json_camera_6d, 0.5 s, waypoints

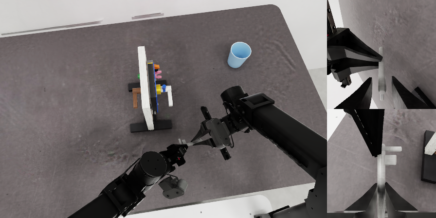R 102 106 670, -71 48 52, -36 -88 32, 9. L 54 121 636, 65 -31 69, -53 47 71, 26. Camera 747, -1 -35 -94
{"right": {"position": [0.102, 0.106, 0.670], "rotation": [-0.605, -0.037, -0.796, -0.362, -0.877, 0.315], "gripper": 0.009}, "left": {"position": [0.054, 0.121, 0.636], "rotation": [0.551, 0.822, -0.143, -0.525, 0.475, 0.706], "gripper": 0.026}}

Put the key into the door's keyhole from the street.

{"right": {"position": [0.102, 0.106, 0.670], "rotation": [-0.605, -0.036, -0.796, -0.361, -0.878, 0.315], "gripper": 0.000}, "left": {"position": [0.074, 0.111, 0.656], "rotation": [0.551, 0.822, -0.144, -0.522, 0.474, 0.709], "gripper": 0.025}}
